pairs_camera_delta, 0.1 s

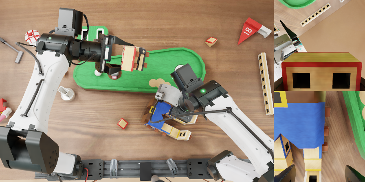R 144 56 820, -14 19 97, 41 -88 23, 58. L -25 -103 691, 93 7 37, 17 -95 -27, 64. Camera 907, -1 -28 -96

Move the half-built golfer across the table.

R: position x=+4 y=+17 z=+16 rotation rx=-2.9 ry=+1.5 rz=+0.1 grip=-1 | L: position x=+0 y=+0 z=+0 grip=-13
